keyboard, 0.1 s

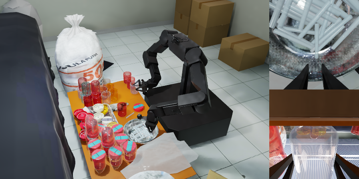R 6 1199 1787, -93 3 -35, 35 1 -94, 69. L 114 1193 1250, -2 100 0, 39 1 92, 24. Camera 1268, 0 56 83, 100 0 0

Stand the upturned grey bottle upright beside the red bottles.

R> f1 x10 L> f3 w1
